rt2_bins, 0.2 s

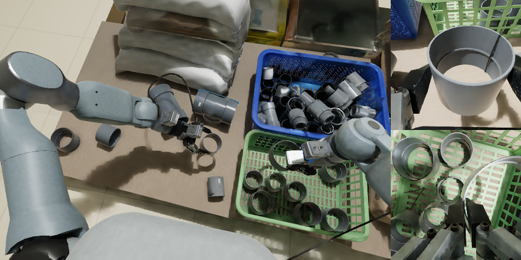R 344 -285 205, -6 21 -98, 96 27 0, 5. L 404 -11 137, -2 -80 -60, -100 5 -5, 75. Camera 107 -6 1026, 36 7 -93, 18 -98 0

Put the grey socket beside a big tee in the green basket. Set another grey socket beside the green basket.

0 125 83 119 127 128 104 255 128 97 108 107 133 155 101
